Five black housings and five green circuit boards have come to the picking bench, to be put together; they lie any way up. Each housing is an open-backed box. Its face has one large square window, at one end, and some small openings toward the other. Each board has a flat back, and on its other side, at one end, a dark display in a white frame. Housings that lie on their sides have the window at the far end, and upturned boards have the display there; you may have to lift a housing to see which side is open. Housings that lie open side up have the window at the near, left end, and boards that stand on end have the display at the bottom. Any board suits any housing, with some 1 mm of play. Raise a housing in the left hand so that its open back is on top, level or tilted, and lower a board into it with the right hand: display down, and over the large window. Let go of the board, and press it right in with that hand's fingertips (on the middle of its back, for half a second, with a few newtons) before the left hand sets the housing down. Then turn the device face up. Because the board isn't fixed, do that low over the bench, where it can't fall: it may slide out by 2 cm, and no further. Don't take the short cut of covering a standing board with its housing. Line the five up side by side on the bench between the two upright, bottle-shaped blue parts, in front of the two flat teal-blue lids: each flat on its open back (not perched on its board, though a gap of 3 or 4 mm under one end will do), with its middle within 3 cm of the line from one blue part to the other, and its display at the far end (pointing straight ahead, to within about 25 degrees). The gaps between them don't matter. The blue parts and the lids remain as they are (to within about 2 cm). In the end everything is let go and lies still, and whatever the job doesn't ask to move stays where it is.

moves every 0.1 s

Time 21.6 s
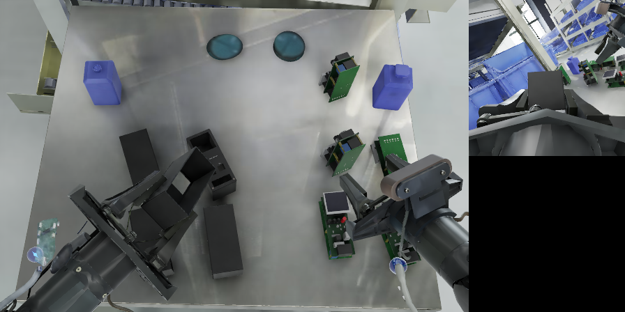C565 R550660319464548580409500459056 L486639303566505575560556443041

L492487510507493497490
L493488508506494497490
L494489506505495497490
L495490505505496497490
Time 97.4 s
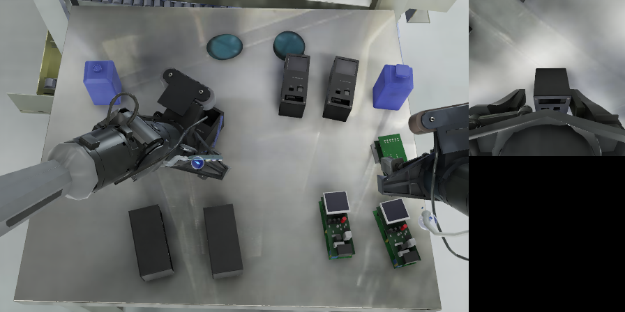C565 R566660323489579560401500483056 L489677337526587542415500553055

L507496506507501492500
L506494507513501488500
L504490507518501485500
L501486507522500485500
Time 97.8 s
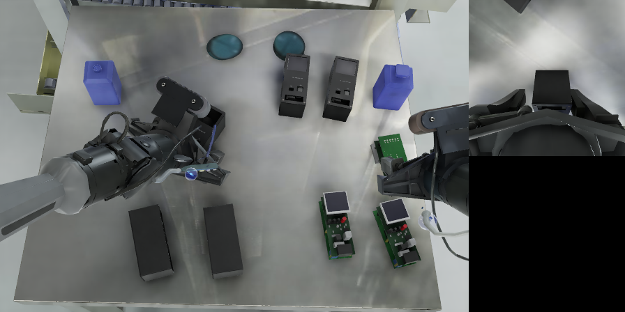C565 R566660323489579560401500483056 L490678337536578550416504554055

L499483508524499485500
L497483507525498487500
L496483505525497488500
L498487500520498491500
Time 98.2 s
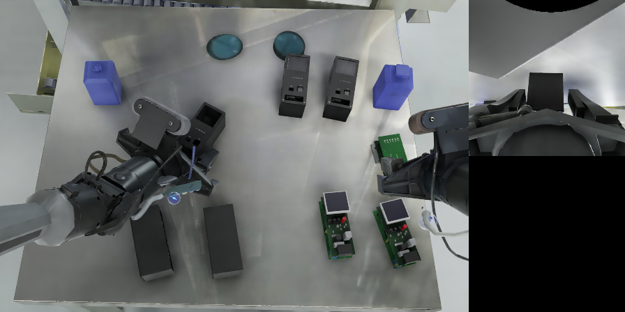C565 R566660323489579560401500483056 L488676337544561566415503553056

L502492496516499494500
L504494497510500497500
L504495500507501498500
L504494503505501499500
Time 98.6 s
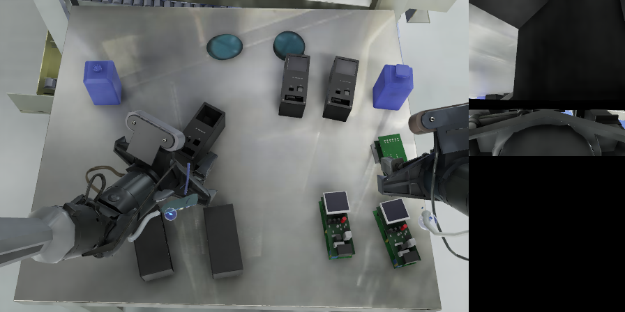C565 R566660323489579560401500483056 L488676336545554572415501553056

L505494503504501499500
L505494503503501499500
L505494503503501499500
L504495503503500499500
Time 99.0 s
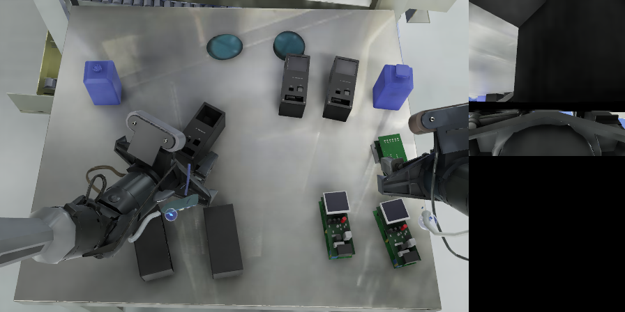C565 R566660323489579560401500483056 L488675336545553572415500553056

L503496502
L502497502
L501498502
hold
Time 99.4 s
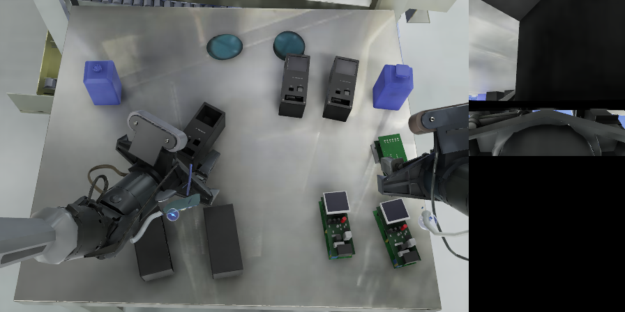C565 R566660323489579560401500483056 L489675336546551573415500553056

hold
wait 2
L499500500500499499500
L498501501
L497504500500498499500
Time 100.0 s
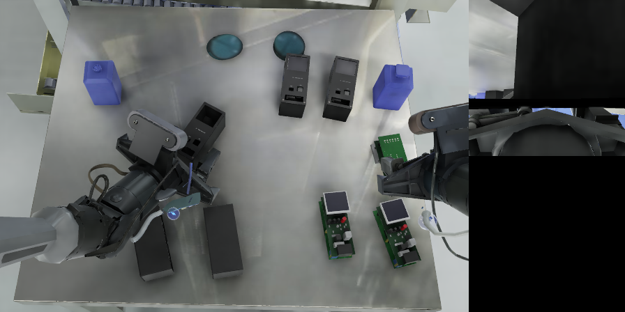C565 R566660323489579560401500483056 L489675337546550573415500553056

L495507499500497499500
L495506499
L496505498
L497503498499499500460
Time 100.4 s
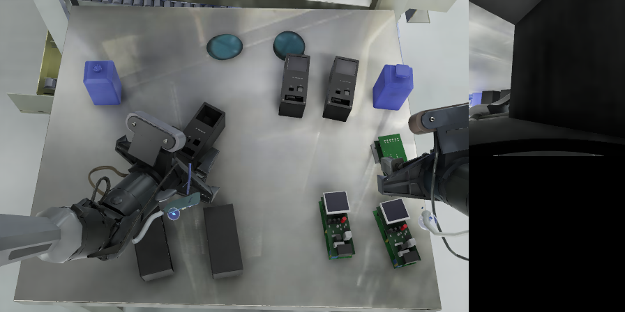C565 R566660323489579560401500483056 L488675337544549575414500551049

L498503497499499500460
L498503497499499500460
L498503497499500501461
L498503498499500501461
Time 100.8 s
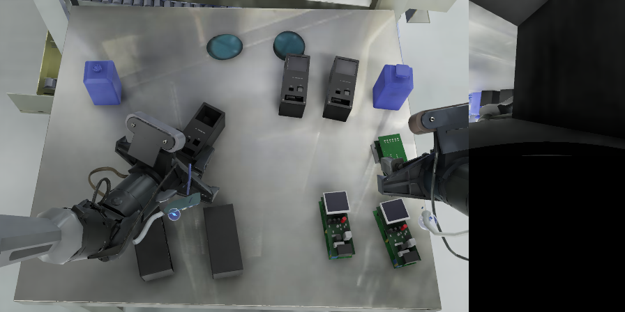C565 R566660323489579560401500483056 L488675337544549575414500550040

L498503498499500501461
L498503498
L499503498
L497497497497499501490
L495492495496499501490
L496475492496496495490
L499460490497494489490
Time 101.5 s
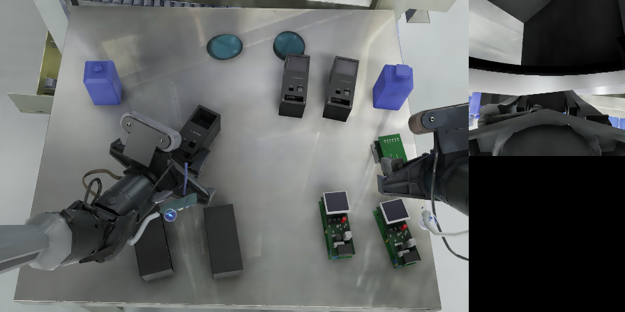C565 R566660323489579560401500483056 L486672335542552574412503548040

L507451487496490475490
L513451485494486464490
L515457482490483453490
L514462480487482447490
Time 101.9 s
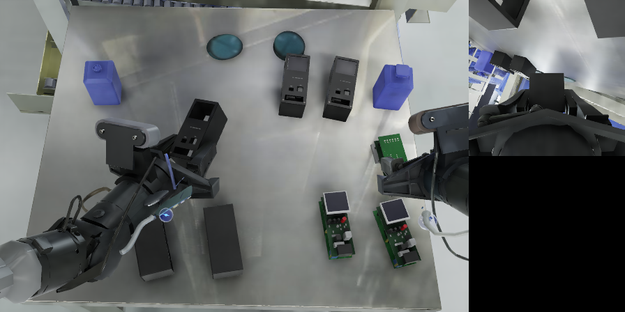C565 R566660323489579560401500483056 L490660329548542577414540532040

L511465480485483444490
L510465479484484444490
L507467479483486444490
L504468479482488444490
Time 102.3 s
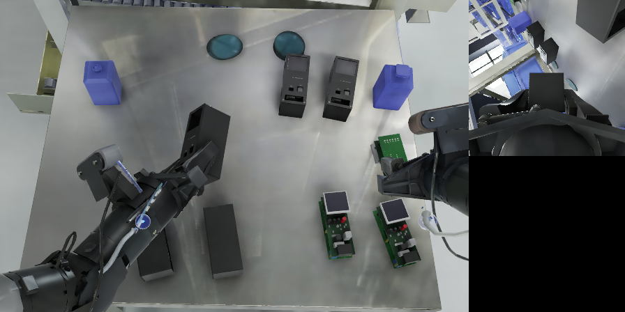C565 R566660323489579560401500483056 L492651321553528580450586503040

L501470480481490444490
L499471480480491444490
L495472481479492444490
L492473481478493443490
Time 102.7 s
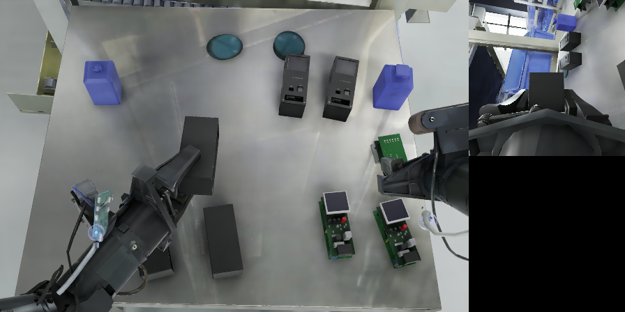C565 R566660323489579560401500483056 L490644314556515581509597476040

L488476483478494443490
L486478484478496444490
L488482486480498452490
L491485487483500459490
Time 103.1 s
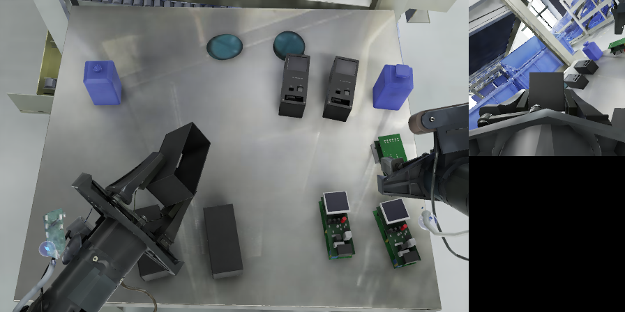C565 R566660323489579560401500483056 L485639309555504583561566456040

L497489491490501475490
L501493495497502487490
L505495497501502496490
L507495498502502499490
